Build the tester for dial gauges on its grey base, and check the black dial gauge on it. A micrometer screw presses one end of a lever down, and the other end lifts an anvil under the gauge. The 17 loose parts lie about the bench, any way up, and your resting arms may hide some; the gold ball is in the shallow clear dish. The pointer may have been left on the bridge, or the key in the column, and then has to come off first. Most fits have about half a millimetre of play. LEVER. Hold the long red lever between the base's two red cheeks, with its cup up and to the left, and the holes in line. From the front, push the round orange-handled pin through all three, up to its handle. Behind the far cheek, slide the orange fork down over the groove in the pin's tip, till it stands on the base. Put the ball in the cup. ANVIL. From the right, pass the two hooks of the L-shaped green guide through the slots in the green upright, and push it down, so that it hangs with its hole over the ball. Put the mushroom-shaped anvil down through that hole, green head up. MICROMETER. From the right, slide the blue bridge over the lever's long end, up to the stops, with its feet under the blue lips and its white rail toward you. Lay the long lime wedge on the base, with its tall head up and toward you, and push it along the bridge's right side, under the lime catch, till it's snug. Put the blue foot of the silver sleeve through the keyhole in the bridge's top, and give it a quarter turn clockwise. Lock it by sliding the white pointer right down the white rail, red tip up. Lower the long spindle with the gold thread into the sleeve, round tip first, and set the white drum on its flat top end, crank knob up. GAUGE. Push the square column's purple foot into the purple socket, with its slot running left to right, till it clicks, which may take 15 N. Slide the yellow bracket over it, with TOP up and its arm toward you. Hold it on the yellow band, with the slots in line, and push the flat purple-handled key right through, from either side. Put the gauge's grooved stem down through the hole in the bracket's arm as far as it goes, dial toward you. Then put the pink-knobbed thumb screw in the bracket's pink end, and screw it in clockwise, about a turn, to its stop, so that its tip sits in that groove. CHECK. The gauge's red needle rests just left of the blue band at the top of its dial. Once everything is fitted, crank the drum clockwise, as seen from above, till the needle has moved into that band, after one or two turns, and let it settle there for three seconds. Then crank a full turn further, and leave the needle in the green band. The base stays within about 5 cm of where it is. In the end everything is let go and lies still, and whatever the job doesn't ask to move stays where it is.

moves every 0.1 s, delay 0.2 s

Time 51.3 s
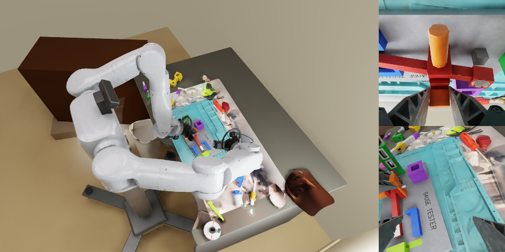C555 R537758404469565570595525519081e509672317 L508764423561572533452500588022e462645426

hold
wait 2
L501500500500500499514
L501500500500500499513
L500500500500500500510
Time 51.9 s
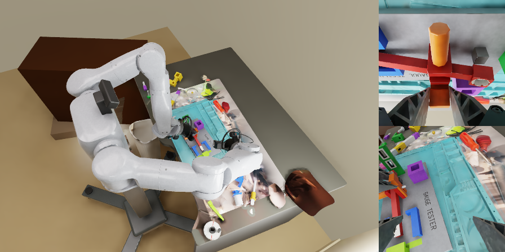C555 R537758404469565570595525519081e509672317 L508764423561571534452500588022e462645426

hold
hold
hold
L493492497
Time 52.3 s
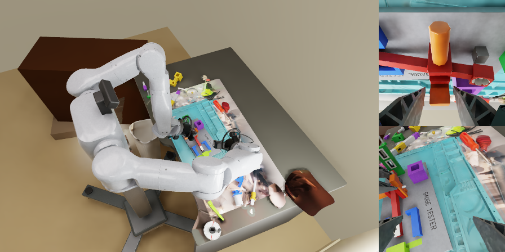C555 R537758404469565570595525519081e509672317 L508764423561571534452500588032e462644426

L487484493
L486470501498497500500
L488460511496494500500
L494463523493489499500
L498472528491486499500
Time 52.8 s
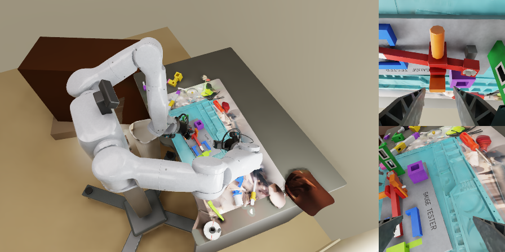C555 R537758404469565570595525519081e509672317 L503756422560573533450502587032e458638428

L500480530489484500500
L500483529489484500500
L501486529489483499500
L502487529489483499500
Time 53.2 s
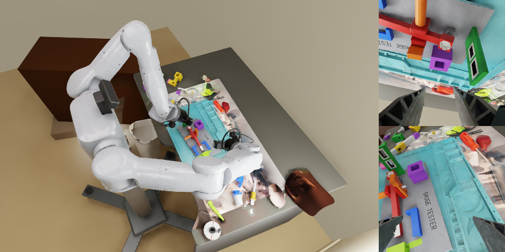C555 R537758404469565570595525519081e509672317 L501747432552578535434511574032e447629441

L501489529489483500500
L501490530489483500500
L500492530489483500500
L500493531490483500500
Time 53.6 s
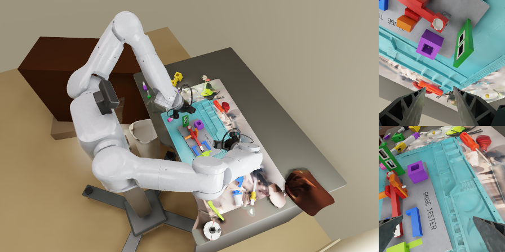C555 R537758404469565570595525519081e509672317 L501743443544584533419521555032e437628453

L500494530490484500500
L500495530489484500500
L500497530489483500500
L500498530490483500500
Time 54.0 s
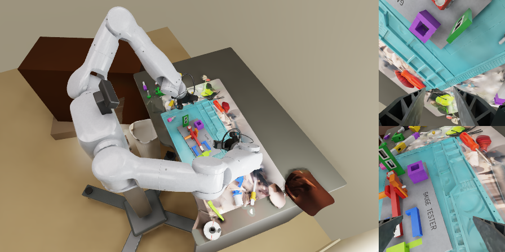C555 R537758404469565570595525519081e509672317 L501741454535589528409526532032e429629461

L499500529490483500500
L498503528489483501500e486517517
L497506528489484501500e488519516
L498507527488484501500
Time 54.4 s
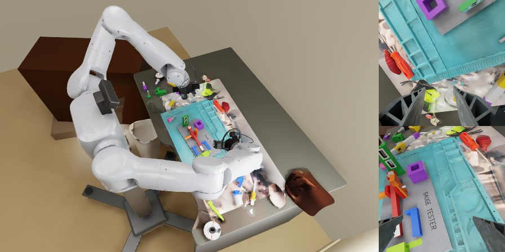C555 R537758404469565570595525519081e509672317 L501740465529593523404529506032e423633467

L497508527488483501500
L498509528489483501500
L498511527489484501500
L498512527489484501500
